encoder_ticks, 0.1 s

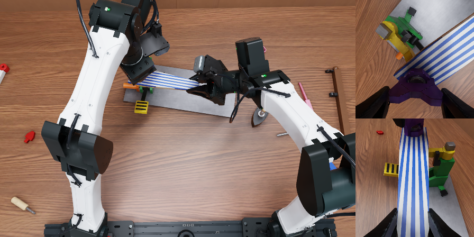R joints 15 102 70 -21 -52 -46, 378 -18 166, 17 85 -50, 98 -19 1, 30. L joints -18 123 131 -92 -2 36, 406 131 208, 11 0 -99, -80 -59 -9, 53. Camera 27 32 912, 33 -1 -95, -2 -100 0
2218,3205,2843,1808,1461,1519,30,1843,3444,3542,997,2022,2460,53

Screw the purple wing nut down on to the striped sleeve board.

2218,3205,2843,1808,1461,1519,0,1842,3444,3542,996,2021,2448,12
